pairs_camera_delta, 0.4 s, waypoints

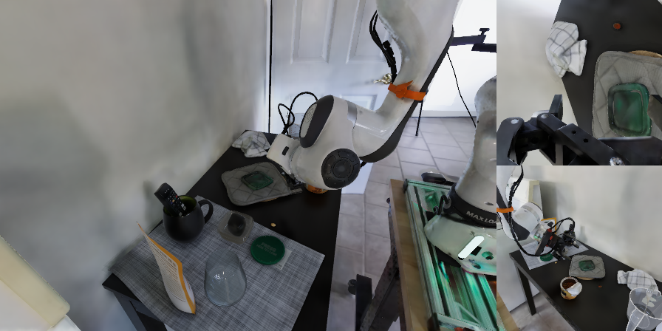R 101 -18 741, -16 -7 98, 26 96 11, 81. Camera 530, -3 -84 -55

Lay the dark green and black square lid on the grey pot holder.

position x=+1 y=-3 z=+1 rotation rx=+0.2 ry=+0.5 rz=+0.3 grip=+1
